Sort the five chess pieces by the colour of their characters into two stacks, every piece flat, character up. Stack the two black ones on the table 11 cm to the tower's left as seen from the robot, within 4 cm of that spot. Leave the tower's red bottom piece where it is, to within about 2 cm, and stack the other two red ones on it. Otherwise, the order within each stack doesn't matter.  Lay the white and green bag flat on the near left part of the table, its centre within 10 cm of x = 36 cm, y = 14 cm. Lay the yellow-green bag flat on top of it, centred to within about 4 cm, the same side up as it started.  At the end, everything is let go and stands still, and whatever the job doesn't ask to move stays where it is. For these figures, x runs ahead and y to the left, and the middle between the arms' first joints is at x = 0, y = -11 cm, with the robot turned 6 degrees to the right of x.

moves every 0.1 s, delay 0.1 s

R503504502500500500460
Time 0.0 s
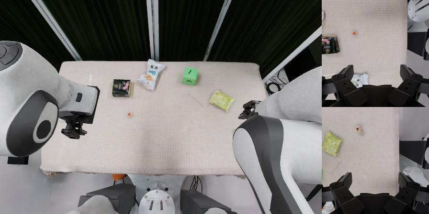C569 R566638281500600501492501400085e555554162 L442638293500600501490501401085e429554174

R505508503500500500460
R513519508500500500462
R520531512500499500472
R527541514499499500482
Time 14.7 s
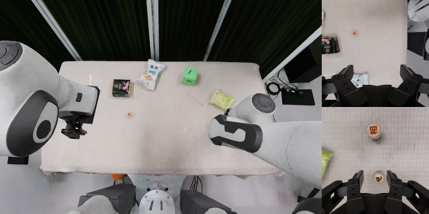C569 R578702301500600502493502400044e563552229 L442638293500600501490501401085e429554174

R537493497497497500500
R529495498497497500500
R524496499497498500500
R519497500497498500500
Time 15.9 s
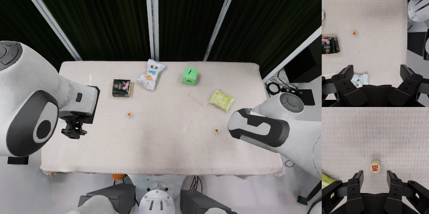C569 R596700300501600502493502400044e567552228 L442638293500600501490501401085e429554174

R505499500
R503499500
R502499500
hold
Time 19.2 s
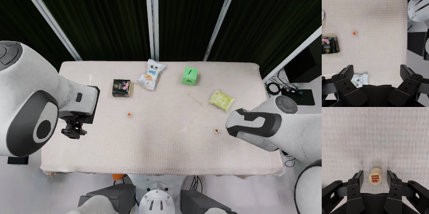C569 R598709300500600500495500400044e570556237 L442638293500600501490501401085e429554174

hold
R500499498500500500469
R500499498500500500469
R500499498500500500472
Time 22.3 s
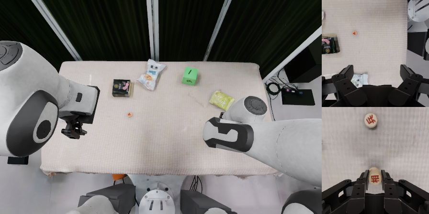C569 R572707299499600500496500400022e562553232 L442638293500600501490501401085e429554174

R498502503
R498501504
R498501504
R498501503
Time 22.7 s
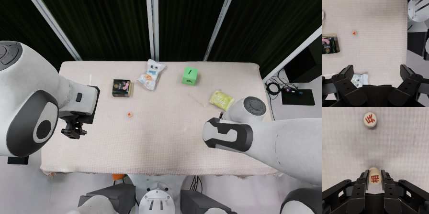C569 R572707299499600500496500400022e562553233 L442638293500600501490501401085e429554174

R498501503
R499501503
R501501502
R502501502
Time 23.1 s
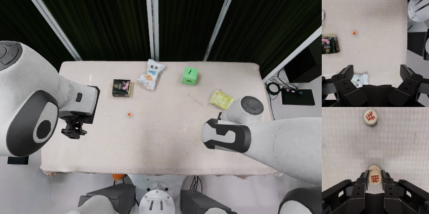C569 R570708299500600500495500400022e561554233 L442638293500600501490501401085e429554174

R503501501
R503500500
hold
hold
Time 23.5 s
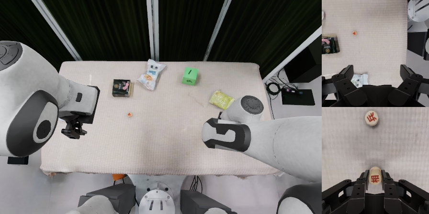C569 R571708300500600499494499400022e561554234 L442638293500600501490501401085e429554174

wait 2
R499500500
hold
R500501500
R500502500
R500502500
R500502500
R500502500501500500522
R500501501501500500522
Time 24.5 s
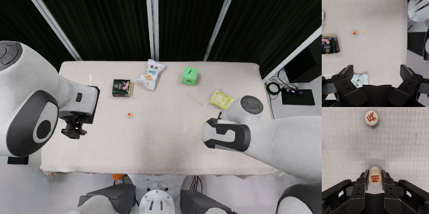C569 R571708299500600499495499400022e561554234 L442638293500600501490501401085e429554174

R500501500501500500522
R500501500500500500513
R500500499
hold
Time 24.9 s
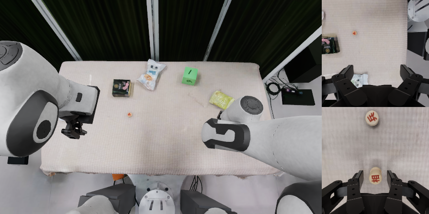C569 R571708300500600500495500400044e561554234 L442638293500600501490501401085e429554174

R500497499
R500494499
R499492499
R499489499
R499489499
R500490498
R500491497
R500492496
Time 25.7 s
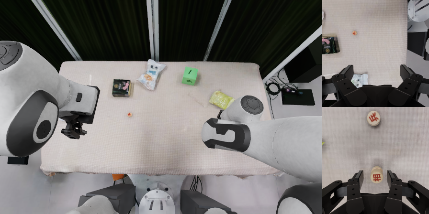C569 R571708300500600501495501400044e561554234 L442638293500600501490501401085e429554174

R499493496
R499493495
R499494495
R499495495
R500497496
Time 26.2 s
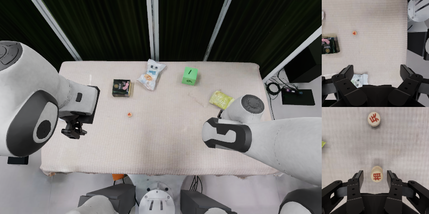C569 R571706300500600500495500400044e561553233 L442638293500600501490501401085e429554174

R500499496
R500500498
hold
hold
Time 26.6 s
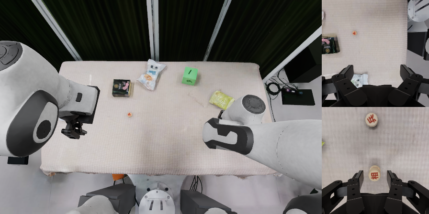C569 R571706299500600500495500400044e561553231 L442638293500600501490501401085e429554174

hold
hold
R500502501500500500469
R500502502500500500469
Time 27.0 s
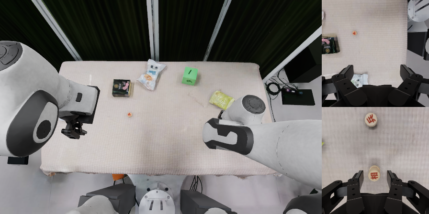C569 R571706299500600500495500400043e561553231 L442638293500600501490501401085e429554174

R500502502500500500472
R500502502500500500481
R500502502500500500491
R500502502500500500491
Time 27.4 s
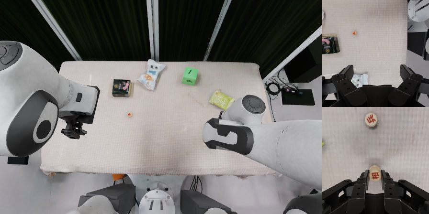C569 R571705299500600500495500400022e561552231 L442638293500600501490501401085e429554174

R500498502500500500491
R500494502
R505486502
R511477502
R526478502
R539482501
R542488500
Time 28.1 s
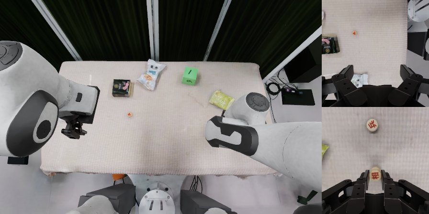C569 R574702300500600500493500400022e562552229 L442638293500600501490501401085e429554174

R547494499
R547496499
R544497501
R533499502
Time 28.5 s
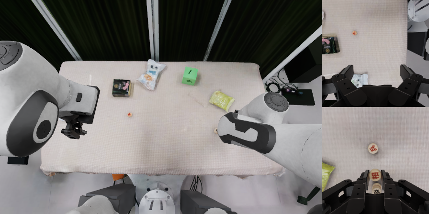C569 R587700299501600500492500400022e565551227 L442638293500600501490501401085e429554174

R526505502
R520511503
R517514503
R515513503
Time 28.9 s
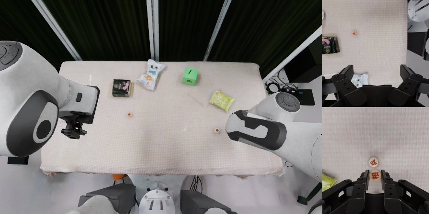C569 R594700299501600499493500400022e567552228 L442638293500600501490501401085e429554174

R511513504
R508513505
R506513506
R505512506503499501490
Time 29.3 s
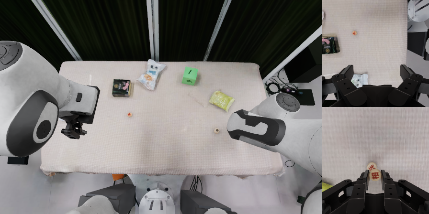C569 R596703298501600498494498400022e568553231 L442638293500600501490501401085e429554174

R505512507503499501490
R505512507503499501490
R504510507503499501490
R504508507503499501490
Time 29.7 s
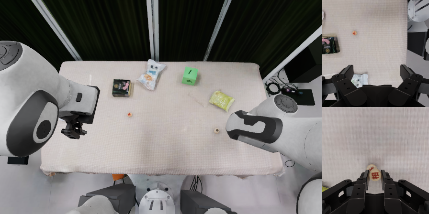C569 R596706298501600498493498400022e568554233 L442638293500600501490501401085e429554174

R503505507502498501490
R503504506502498501490
R503503506503498501490
R503502506503499501490
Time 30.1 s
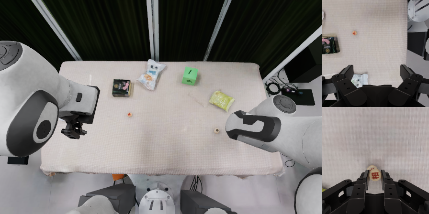C569 R597707298501600498494498400022e568555235 L442638293500600501490501401085e429554174

R503502505
R503502503
R501501502
hold
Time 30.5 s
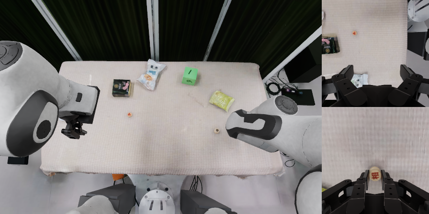C569 R597708299501600500494500400022e569555235 L442638293500600501490501401085e429554174

hold
hold
hold
hold
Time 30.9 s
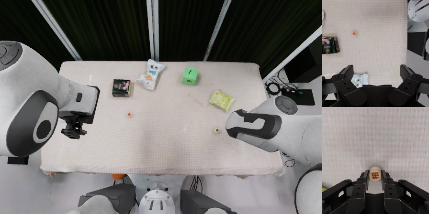C569 R597708300500600500494500400022e569556236 L442638293500600501490501401085e429554174

hold
R500500500
R500501500
R500502501
R500502500
R500502500
R500502500
R500502500499500500522 L497503502500498500500
R500502500499500500522 L494506505500495500500
R500501501500500500522 L485515512500488500500
R499501501500500500513 L477523519500482500500
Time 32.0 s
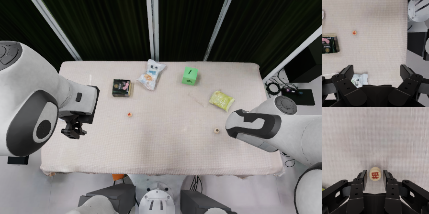C569 R597708300500600500494500400035e569556236 L441639293500600501492501400085e430554175

R499500500 L471531525500477500500
L468535528500475500500
L475529523500480500500
R500495500 L475529524500479500500
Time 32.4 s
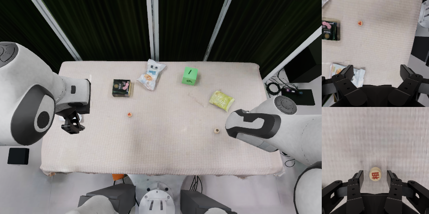C569 R597708300500600500494500400044e569556236 L434646298500600501512501401085e433551182

R500490500 L474528525500478501500
R500489500 L478523522500481501500
R495478500 L475524525500480501500
R490467499 L473526528500478501500
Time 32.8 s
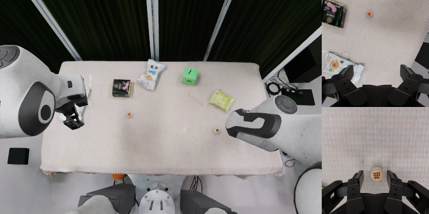C569 R598708301501600501494501400044e569555236 L427654303500600500531500405085e434548191

R489466497 L476521526500482501500
R476471497 L476521525500482501500
R464478496 L477521525500482501500
R454485494 L476522526500481501500
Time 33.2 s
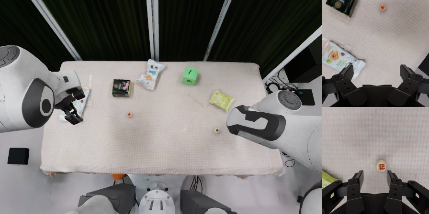C569 R594701304500600502495502400044e567553231 L421660308500600500548500412085e434546201

R447491494497500500500 L475523527500481501500
R447493493497500500500 L474524527500481500500
R449493494497501499500 L474525527500481500500
R464493492497501499500 L480519523500485500500
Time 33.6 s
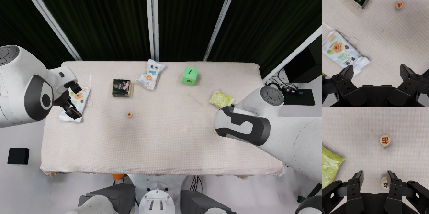C569 R579700306499600502496502400044e563552229 L414666313500600500562500422085e433546211

R465493492498501498500 L481519523500485500500
R464493493498501498500 L481519524501484500500
R458493494498502498500 L479521526501482500500
R466493493 L483518522501486500500
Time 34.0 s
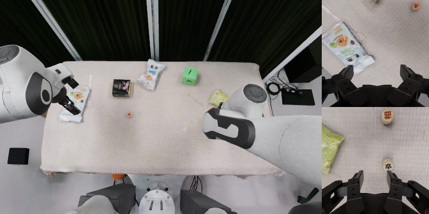C569 R568700307499600502496502400044e560552230 L409671318500600500573500432085e431546219

R465493494 L482520522500485500500
R464493496 L481521523501484500500
R460493498 L479523525501482500500
R468493498 L483519522501485500500
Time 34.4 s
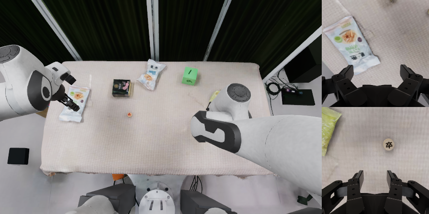C569 R556700308498600502495501400044e558552230 L404676322499600499582500442085e429547227

R467494499 L483521522501485499500
R466495500498501498500 L482523523501483499500
R461496501498501498500 L480525524501481499500
R469497501497501498500 L483521520501485500500
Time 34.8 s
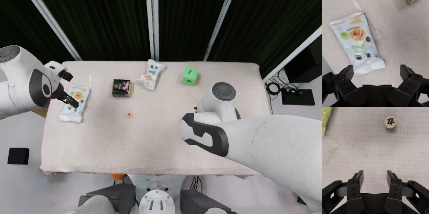C569 R544698309498600502495502400044e555552230 L399681325500600499589500455085e427550235

R467499501497501497500 L484523520501485500500
R465500503497501497500 L484525521501484500500
R461500504498501497500 L483528522501482500500
R469500503498501497500 L486524519501485500500
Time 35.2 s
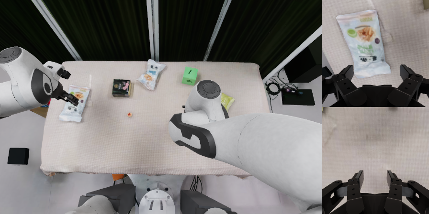C569 R532698310497600502496502400044e552553231 L395687329500600499595500468085e425552242

R468500503498501497500 L486525519501485500500
R467500503498501497500 L486526519501485500500
R462500505498501496500 L485527519502484500500
R470500503498501496500 L488523517502487500500
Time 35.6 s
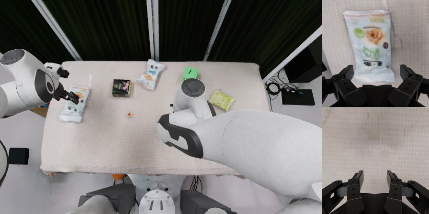C569 R521698311497600502496502400044e549554233 L392694332500600498598500481085e424556249

R468500504498501496500 L490519515501489500500
R467500505498502496500 L492515513501491500500
R462500506498502496500 L492512513502492500500
R471500505498501496500 L493509511502494500500
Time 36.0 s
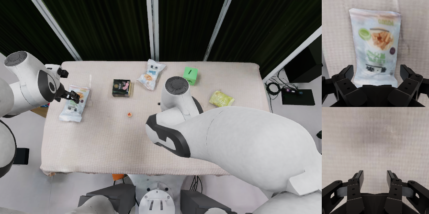C569 R509698313497600501496501400044e545556235 L390699334500600498600500490085e422559253

R469501505498501496500 L495507510502495500500
R467501506499501496500 L496505508501496500500
R462500507499501496500 L496504508502497500500
R471500506499501496500 L497503508502497500500
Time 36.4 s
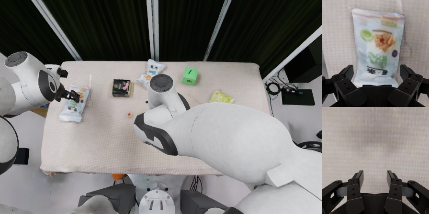C569 R497698314497600501496501400044e541558238 L389700334500600498600500493085e422560255

R469500506499501496500 L497503507
R468500507499502496500 L497503506
R463500509499502495500 L498503504
R472500507499501495500 L499502503
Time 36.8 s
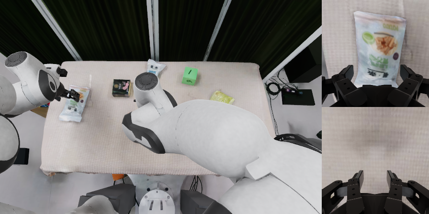C569 R486698315496600500496500400044e537561240 L388700336500600500600500495085e422560256

R469502508500501495500
R469504508500501495500
R468504509500502495500
R473504508500502495500
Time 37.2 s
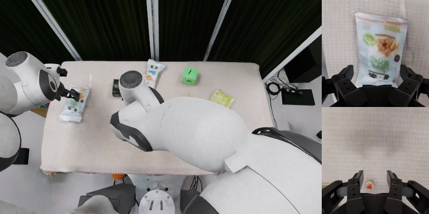C569 R474698317496600500496500400044e533564243 L388701337500600500600500495085e422561256

R478506508500501495500
R484509508500501495500
R488509507500501495500
R491509507500502495500
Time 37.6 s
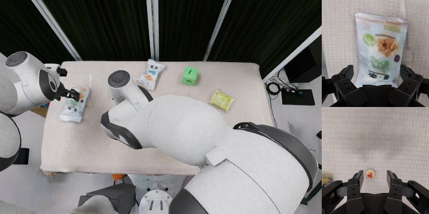C569 R466700318496600499496499400044e529568246 L388701337500600500600500495085e422561256

R494507506501502495500
R495505505501501495500
R499502504501501495500
R500502504501501495500
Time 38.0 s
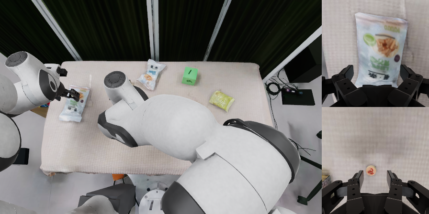C569 R462703319496600499496499400044e526571248 L388701337500600500600500495085e422561256

R501503504501501495500
R500504504501501495500
R501503504501501495500
R502502504501501495500
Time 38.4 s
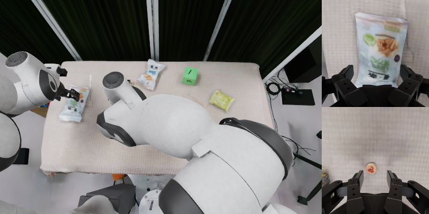C569 R460705319496600499496499400044e525572249 L388701337500600500600500495085e422561256

R504500504501502495500
R505498503501502495500
R506497503501501495500
R506497503501501495500
